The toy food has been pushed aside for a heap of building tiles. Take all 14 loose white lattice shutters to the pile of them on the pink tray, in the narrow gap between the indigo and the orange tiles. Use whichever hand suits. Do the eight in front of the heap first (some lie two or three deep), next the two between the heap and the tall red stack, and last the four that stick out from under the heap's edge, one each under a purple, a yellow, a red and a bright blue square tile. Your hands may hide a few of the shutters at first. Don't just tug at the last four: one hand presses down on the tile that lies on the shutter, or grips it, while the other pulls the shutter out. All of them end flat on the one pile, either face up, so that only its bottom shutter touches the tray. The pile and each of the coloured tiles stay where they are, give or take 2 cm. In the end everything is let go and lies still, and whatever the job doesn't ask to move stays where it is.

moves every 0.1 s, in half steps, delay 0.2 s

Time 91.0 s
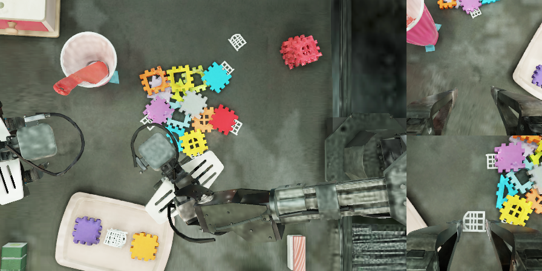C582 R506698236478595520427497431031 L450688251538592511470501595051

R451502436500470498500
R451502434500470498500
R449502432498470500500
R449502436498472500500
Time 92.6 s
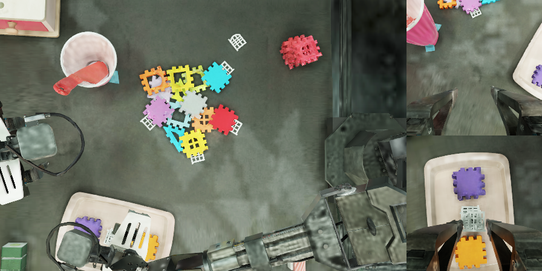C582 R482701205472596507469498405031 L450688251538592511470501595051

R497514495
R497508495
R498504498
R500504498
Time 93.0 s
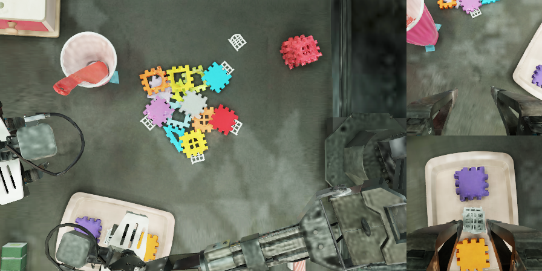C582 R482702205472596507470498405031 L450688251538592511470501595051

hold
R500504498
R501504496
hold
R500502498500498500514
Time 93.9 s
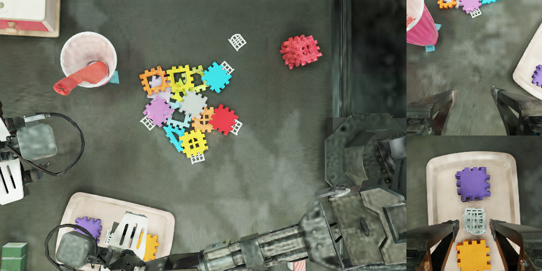C582 R482703205471596506471497404039 L450688251538592511470501595051

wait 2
R505480509500504500500
R512462518
R525460540500508502500
R531462563499512504500
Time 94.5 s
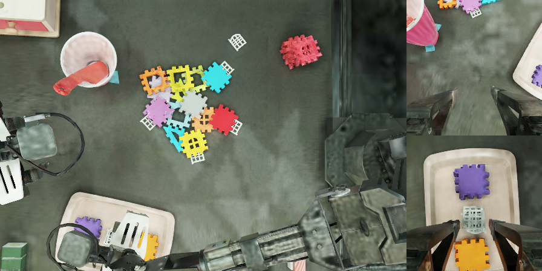C582 R484702206473596507470499405039 L450688251538592511470501595051

R535472578499516504500
R536480586499518504500
R538484584499516504500
R539488580499514504500
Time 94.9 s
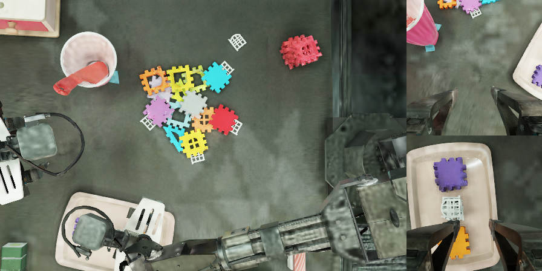C582 R492700217474596509464499407039 L450688251538592511470501595051

R525488554499510504500
R523488554499510504500
R531492563500512502500
R538490574499514504500
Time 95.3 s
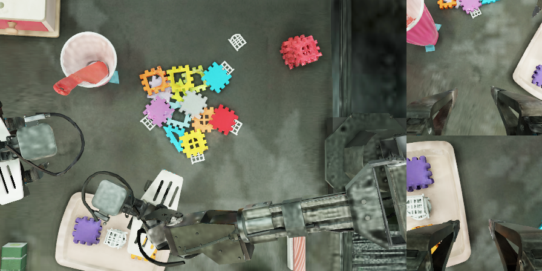C582 R497700226474596510460499408039 L450688251538592511470501595051

R524492558499512504500
R526492558500512502500
R536496562500512502500
R540496574500514502500
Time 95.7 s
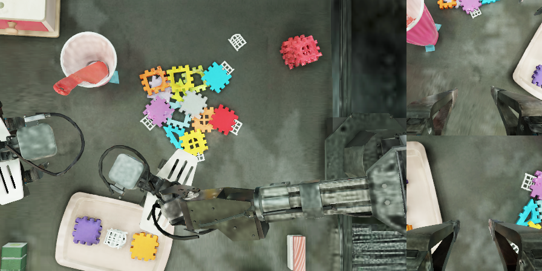C582 R503700236474596511454498411039 L450688251538592511470501595051

R526496558500512502500
R528498557500510502506
R536498562500510502506
R540496574500512502500
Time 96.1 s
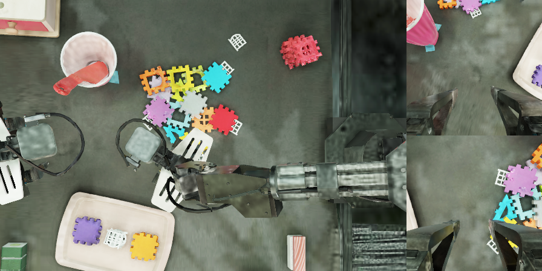C582 R508700245474596513449498414041 L450688251538592511470501595051

R528498557500510500500
R529500553500510500500
R536500558500510500500
R544502573500512500500
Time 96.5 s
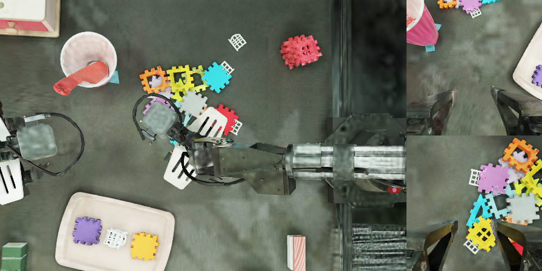C582 R514700254475596514445498416044 L450688251538592511470501595051

R530500557500512502500
R530502555500510500505
R538504558500510500505
R544502573500514500500
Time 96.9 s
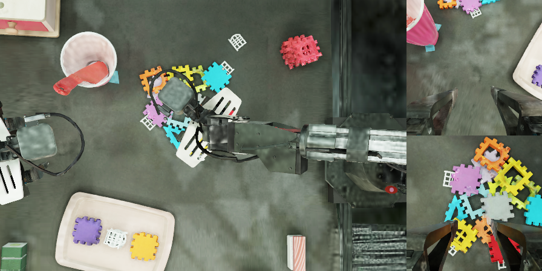C582 R520701265475596516441498420047 L450688251538592511470501595051

R549504580500516500500
R547504578500514500500
R548506576500514500500
R531504551500510500500
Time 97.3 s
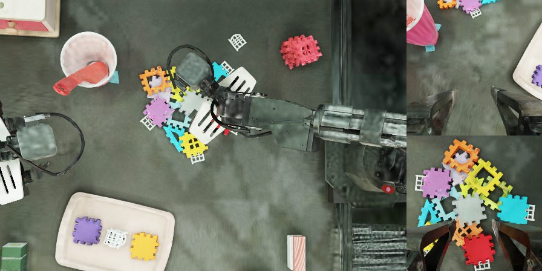C582 R528701278476596518435498424049 L450688251538592511470501595051

R533504551500510500500
R538504556500510500500
R548504572498514500500
R552506576498516500500
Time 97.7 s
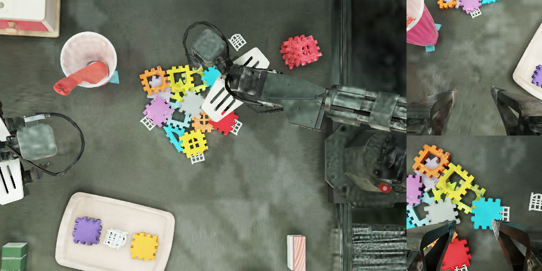C582 R534702287477595519432498427049 L450688251538592511470501595051

R548506572498516500500
R542506561500514500500
R535506550500512500500
R527514538498508500500
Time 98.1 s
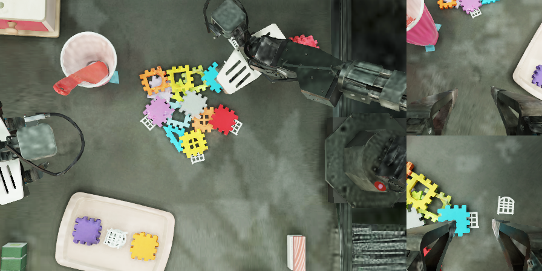C582 R541702299478595521426498432049 L450688251538592511470501595051

R522518529498506500500
R519522525498506500500
R518524517498506498500
R518524515496506497500
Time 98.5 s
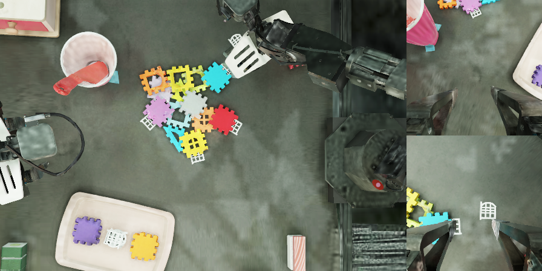C582 R544703304478595522425498434049 L450688251538592511470501595051

R518524515496504497500
R516524514496504497500
R516524512496506497500
R515522510496504497500
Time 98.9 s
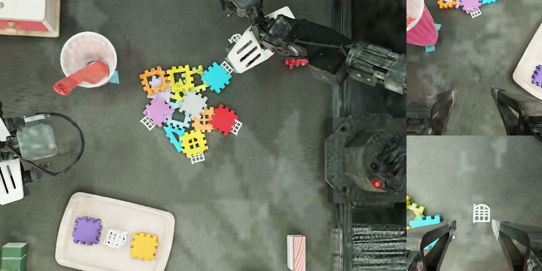C582 R545704306477595522424497435049 L450688251538592511470501595051

R513518506497504495500
R510516503
R508514501
R506512501
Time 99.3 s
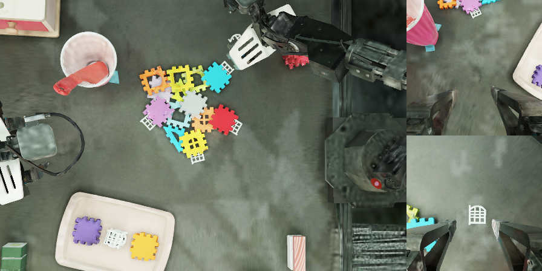C582 R546705307478595522424497435049 L450688251538592511470501595051

R508512501
R506510501
R506506503
R502504502
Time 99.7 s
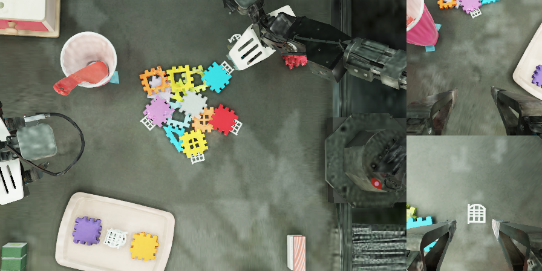C582 R547707307479596521423498436049 L450688251538592511470501595051

hold
hold
hold
hold
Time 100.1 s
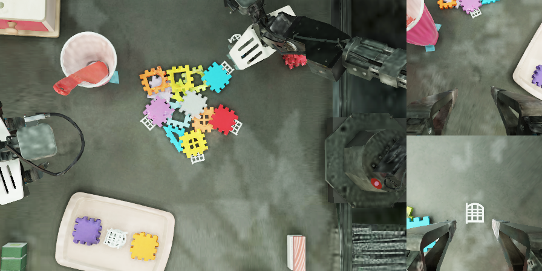C582 R547707308480596521423498437049 L450688251538592511470501595051

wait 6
R498508502
R495516505
R497522506
R499524504
R499520504
R502516500
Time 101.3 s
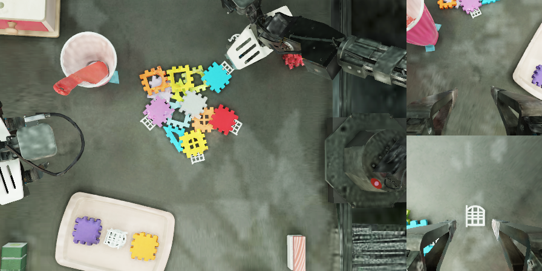C582 R546710308480596521423498436049 L450688251538592511470501595051

R504512499
R504510499
R505508497500500500495
R505506497500500500495
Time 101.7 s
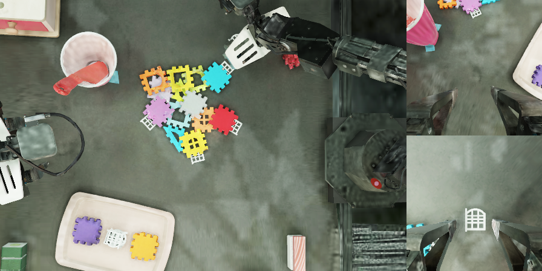C582 R546712309479595522423497436048 L450688251538592511470501595051

R507506497498500500492
R507506497498500498492
R509506495498500498492
R509506495498500498492
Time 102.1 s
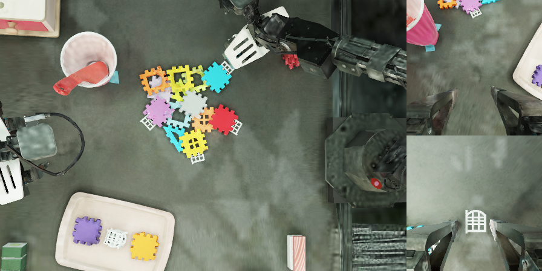C582 R545712309478595522423497437038 L450688251538592511470501595051

R507506495500500498492
R509506495498500498492
R509506495498500498492
R507504497498500498492
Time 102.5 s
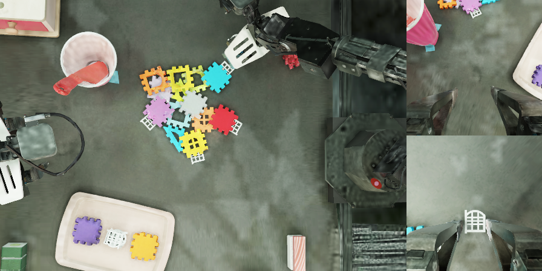C582 R545712309478595522422497437029 L450688251538592511470501595051

R507504497500500498492
R506504499500500498495
R504504499498500498495
R505496497498500498506
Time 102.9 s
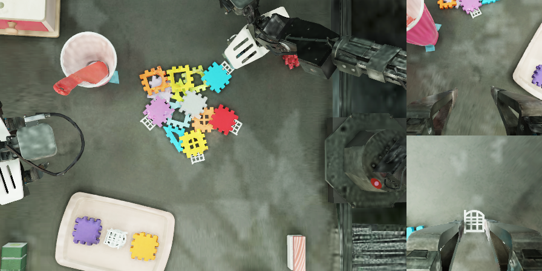C582 R545712309478595522423497437027 L450688251538592511470501595051

R505486497
R503462494
R497440492
R488444498
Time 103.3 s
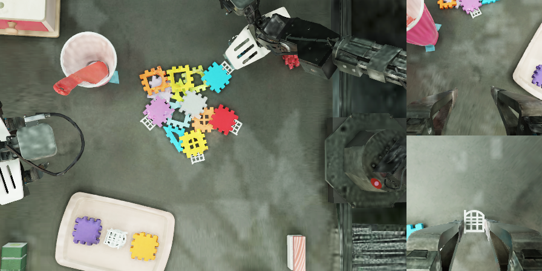C582 R547711308482596520422498437028 L450688251538592511470501595051

R483458506505498507500
R481472507505496507500
R481474507505498507500
R481476507505498507500
